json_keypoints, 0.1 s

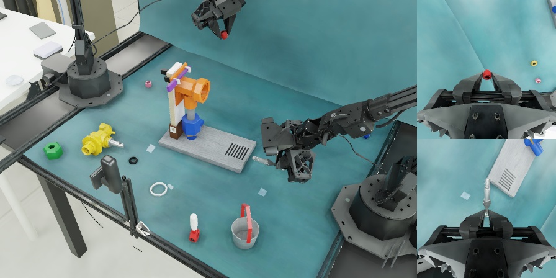R -4 -206 53, 3 48 -88, 76 56 34, 6. L 272 134 197, 23 -16 -96, -84 47 -28, 22. Camera -682 -439 796, 61 40 -69, 55 -84 0
{"right": {"points": [-7.5, -263.5, 158.2, -13.4, -212.9, 48.8, 5.9, -198.5, 57.4]}, "left": {"points": [245.1, 153.3, 312.6, 254.9, 143.5, 191.6, 289.9, 123.9, 203.3]}}

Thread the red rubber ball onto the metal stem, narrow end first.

{"right": {"points": [7.0, -243.4, 161.8, 4.3, -182.1, 58.2, 20.8, -173.0, 65.1]}, "left": {"points": [239.0, 165.2, 332.8, 256.9, 144.8, 215.5, 275.2, 138.8, 221.0]}}
